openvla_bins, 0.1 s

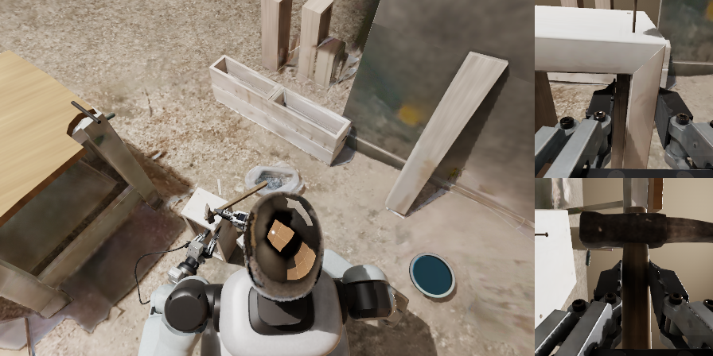R -168 113 1059, -93 -35 11, 6 -44 -90, 19. L -189 180 1173, 46 -73 51, 89 41 -21, 26. Camera 1570, 1 -48 -88

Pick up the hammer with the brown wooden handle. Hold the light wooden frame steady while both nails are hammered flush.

128 133 138 125 133 126 0 128 128 128 128 128 128 0
